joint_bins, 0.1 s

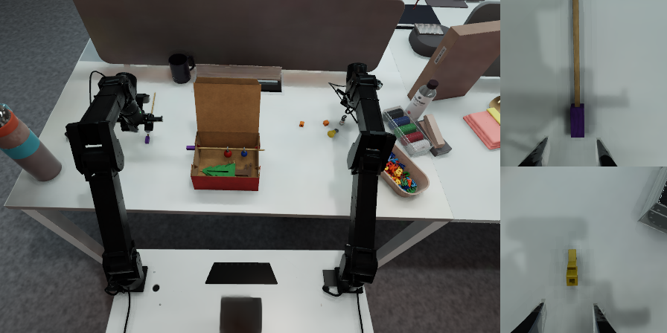R joints -5 153 150 -57 22 33, 607 -425 57, 40 -40 -82, -70 -71 0, 32. L joints 7 128 112 -61 1 4, 480 353 55, 20 1 -98, 5 -100 0, 31. Camera -182 -1 871, 54 -2 -84, 0 -100 3

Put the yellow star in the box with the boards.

128 118 102 151 132 124 78 128 128 128 128 128 128 88
